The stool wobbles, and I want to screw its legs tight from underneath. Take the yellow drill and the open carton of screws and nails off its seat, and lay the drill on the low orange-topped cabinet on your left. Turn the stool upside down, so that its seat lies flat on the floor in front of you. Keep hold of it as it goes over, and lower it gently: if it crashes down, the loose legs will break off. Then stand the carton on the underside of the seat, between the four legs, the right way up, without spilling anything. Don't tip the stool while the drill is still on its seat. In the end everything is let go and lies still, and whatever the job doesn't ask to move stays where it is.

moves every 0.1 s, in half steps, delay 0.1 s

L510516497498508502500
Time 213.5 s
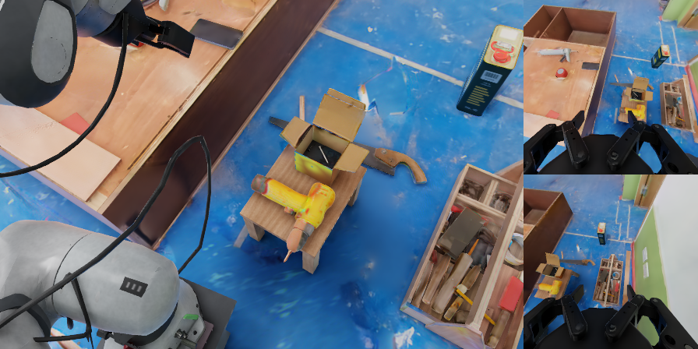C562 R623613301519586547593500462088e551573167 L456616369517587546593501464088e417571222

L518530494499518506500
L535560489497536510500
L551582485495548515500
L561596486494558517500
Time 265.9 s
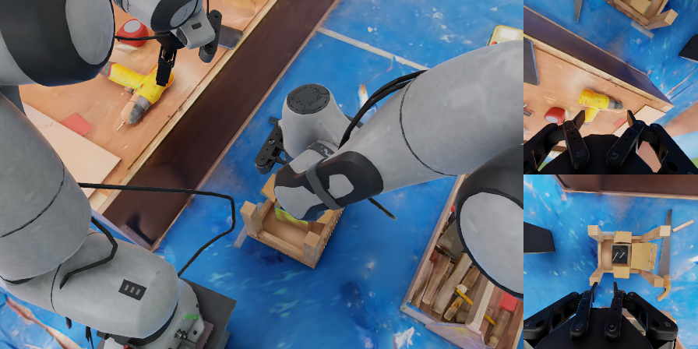C562 R511716346501600499547500588036e560569280 L428680413457590502494499400086e442551315

done
